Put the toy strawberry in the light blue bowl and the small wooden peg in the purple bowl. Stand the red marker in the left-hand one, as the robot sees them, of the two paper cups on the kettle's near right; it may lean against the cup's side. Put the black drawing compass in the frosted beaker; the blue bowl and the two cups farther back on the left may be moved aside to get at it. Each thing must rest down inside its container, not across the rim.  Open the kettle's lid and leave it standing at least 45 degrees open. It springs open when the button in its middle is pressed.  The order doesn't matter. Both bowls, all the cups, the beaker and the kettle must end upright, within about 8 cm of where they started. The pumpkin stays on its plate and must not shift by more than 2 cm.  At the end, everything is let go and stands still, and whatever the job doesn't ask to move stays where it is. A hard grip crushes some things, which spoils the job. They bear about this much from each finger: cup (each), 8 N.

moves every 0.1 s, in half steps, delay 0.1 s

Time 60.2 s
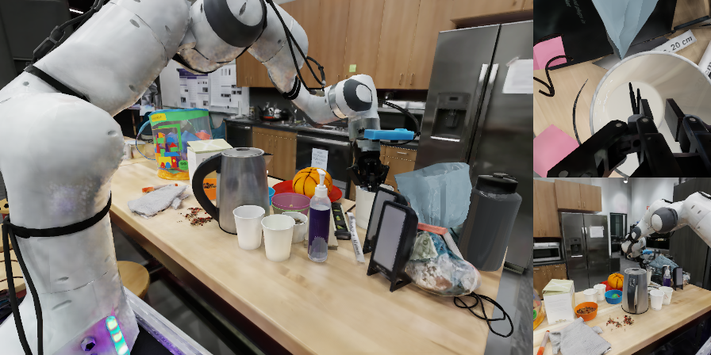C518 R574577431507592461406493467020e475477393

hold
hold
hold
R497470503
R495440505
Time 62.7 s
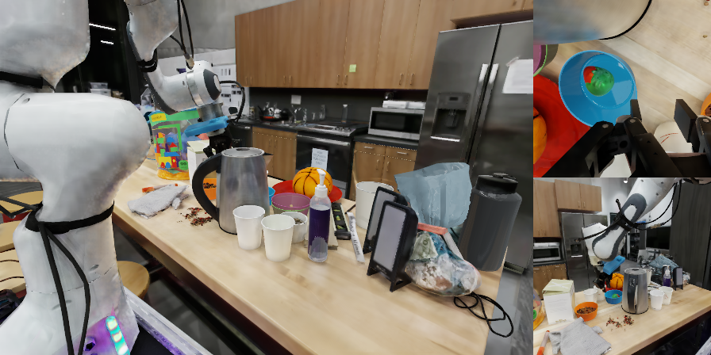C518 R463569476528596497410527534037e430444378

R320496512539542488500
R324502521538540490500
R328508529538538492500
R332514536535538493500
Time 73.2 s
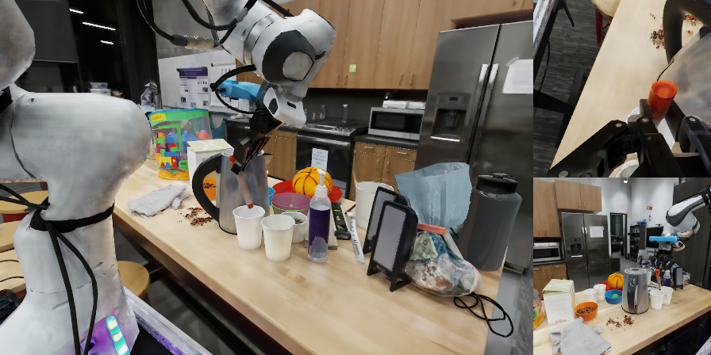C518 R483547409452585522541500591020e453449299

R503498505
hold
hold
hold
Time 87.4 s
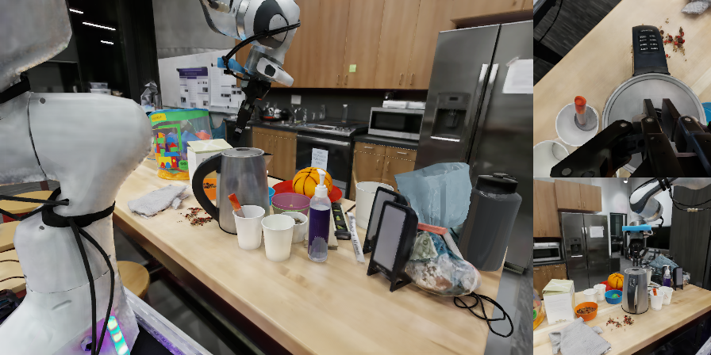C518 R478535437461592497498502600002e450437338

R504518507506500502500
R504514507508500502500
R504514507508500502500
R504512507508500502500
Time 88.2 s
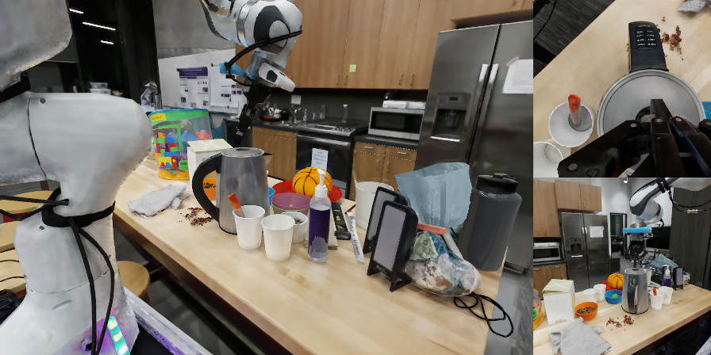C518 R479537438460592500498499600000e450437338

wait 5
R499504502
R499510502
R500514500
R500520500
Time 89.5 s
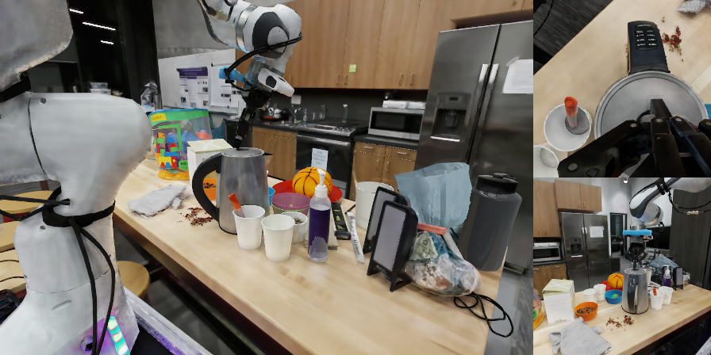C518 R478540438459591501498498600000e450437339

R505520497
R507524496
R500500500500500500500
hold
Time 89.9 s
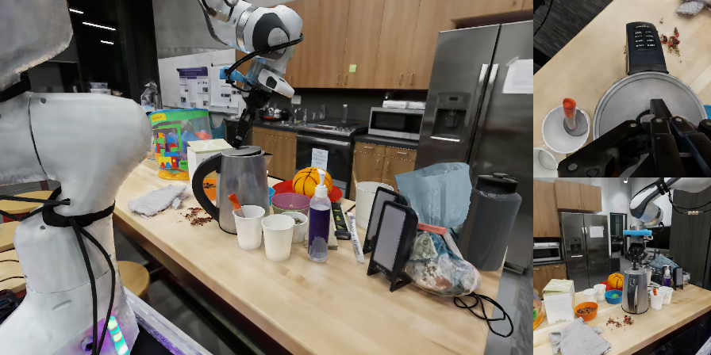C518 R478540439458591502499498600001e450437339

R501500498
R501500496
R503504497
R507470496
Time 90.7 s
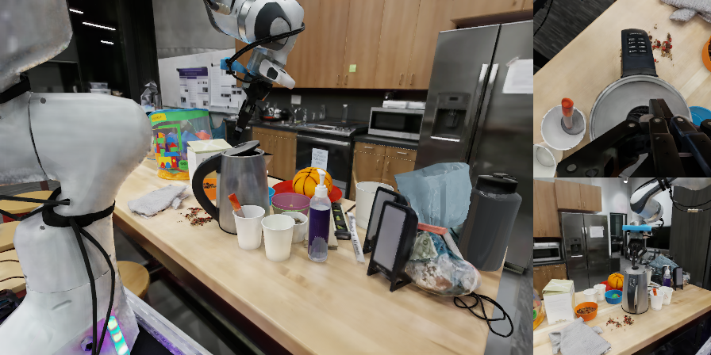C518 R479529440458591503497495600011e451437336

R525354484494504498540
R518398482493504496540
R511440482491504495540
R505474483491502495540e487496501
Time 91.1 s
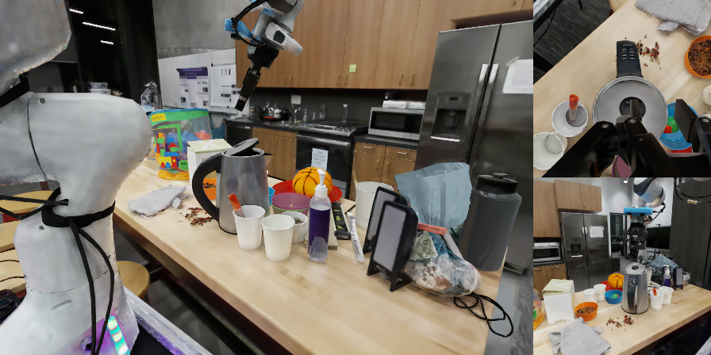C518 R482513440457590505498493600046e452438333

R500488484489502495540
R500492484489502495534
R502494486491502495526
R505496489491502495517
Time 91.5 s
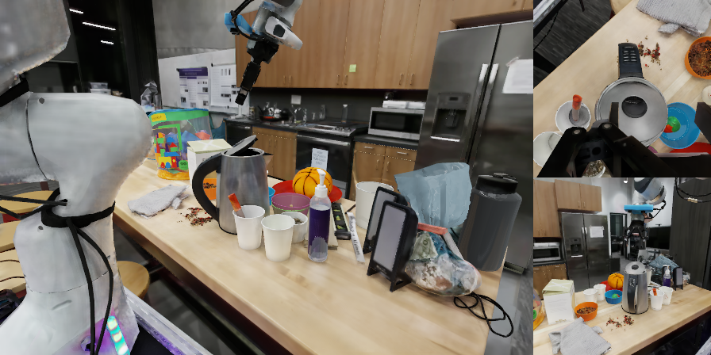C518 R481512439457590503498495600080e451438333

R506498493495502496509
R505498497
hold
hold
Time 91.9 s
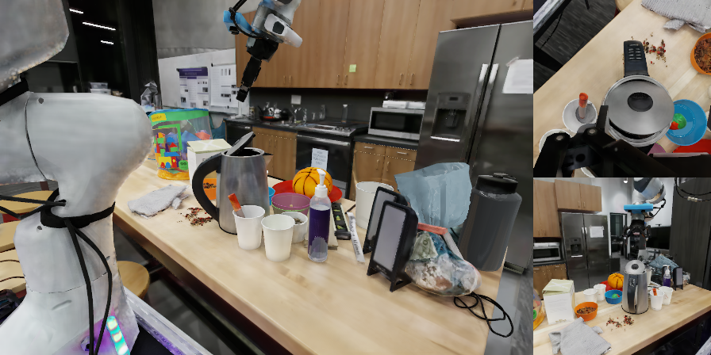C518 R482511438458591502499498600089e451437333

hold
hold
hold
hold
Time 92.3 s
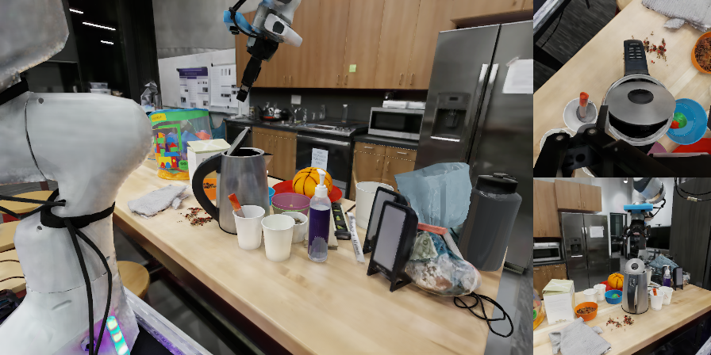C518 R482511438459591501499498600089e450437334

hold
hold
hold
hold
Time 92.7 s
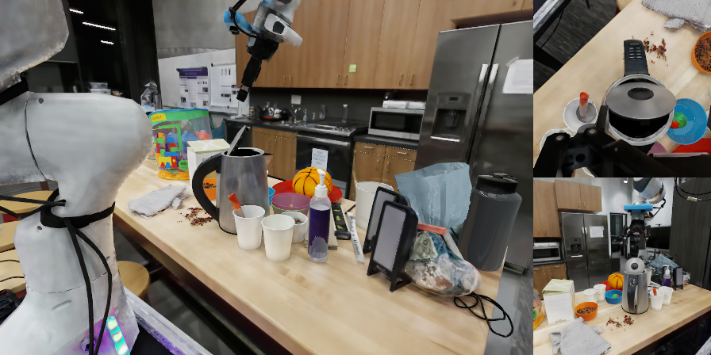C518 R482511438459591501499498600089e450437334

hold
hold
hold
hold
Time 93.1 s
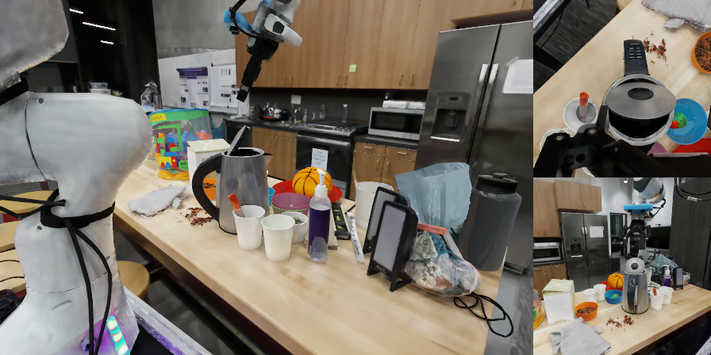C518 R482511438459591501499498600089e450437334

done
